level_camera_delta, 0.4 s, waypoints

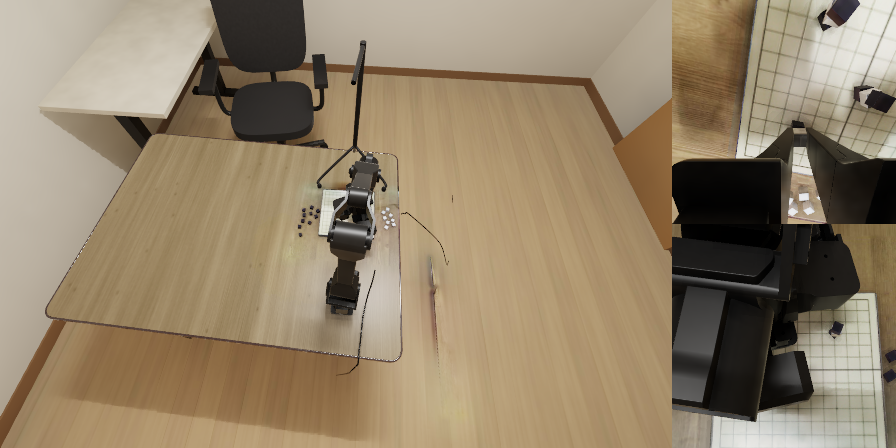R 78 820 466, 0 100 0, -16 0 99, 8. Camera 865, 0 88 48, 100 0 0

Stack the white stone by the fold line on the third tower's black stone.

R500504500500501500495
